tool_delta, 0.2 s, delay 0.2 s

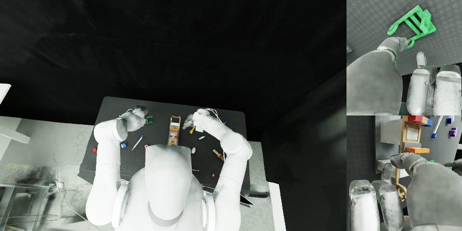R 99 1123 433, -52 74 -43, -36 -65 -67, 4, tips -36 -91 189, -34 -98 189, -21 -77 97, -3 -80 91, 17 -87 79. L -183 1164 539, -1 100 0, -15 0 99, 27, tips -43 83 194, -42 116 194, -20 80 100, 0 82 92, 19 85 84. Camera 1242, 2 90 43, 100 -2 0

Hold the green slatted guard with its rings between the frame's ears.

R500500500500500500501t500500500m500500500 L528501532500500500502t500500500i500499500
